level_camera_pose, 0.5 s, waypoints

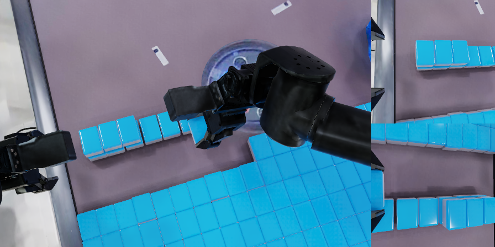R 27 860 287, -39 91 -9, -29 -3 96, 51. L -255 815 213, 22 93 30, 25 24 -94, 65. Camera 925, 0 94 33, 100 0 0
R507715322461591491471497596051 L436704303522593530525524406065

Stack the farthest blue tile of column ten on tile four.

R482716326460591494472494596038 L436704303523593530524524406066
